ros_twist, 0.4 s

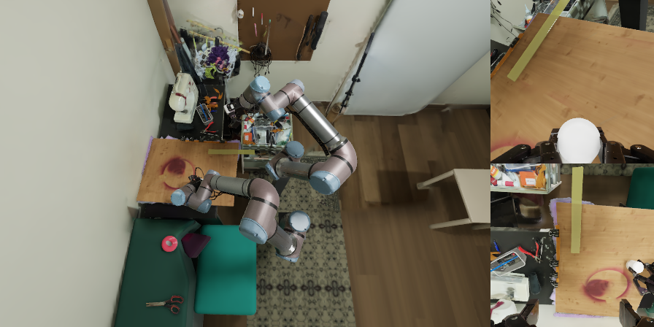R 378 -276 425, 49 0 -87, -1 100 -1, 88. L 569 -33 83, -18 -53 -83, -50 77 -39, 42. Camera 284 394 1450, 1 -38 -93, -100 -2 0

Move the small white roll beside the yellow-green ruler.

right_twist: {linear: {x: 0.000, y: 0.000, z: 0.000}, angular: {x: 0.00, y: 0.00, z: 0.00}}
right_gripper: {position: 0.088}
left_twist: {linear: {x: -0.167, y: -0.204, z: -0.033}, angular: {x: 0.31, y: 0.65, z: 0.10}}
left_gripper: {position: 0.002}
